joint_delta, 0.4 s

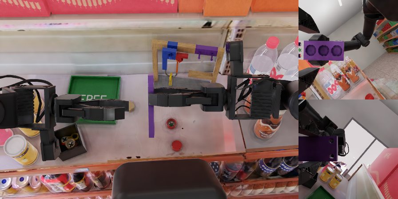R joints 137 -121 -146 -123 -125 42 14, 343 19 254, 0 100 0, 64 -1 -77, 56. L joints 97 97 101 -122 -57 -39 41, 319 80 235, -3 -100 -1, 63 -1 -78, 76. Camera 1 -2 852, 49 4 -87, 2 -100 -4

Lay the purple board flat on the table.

R500500500500500499501488 L518517487447505576443501
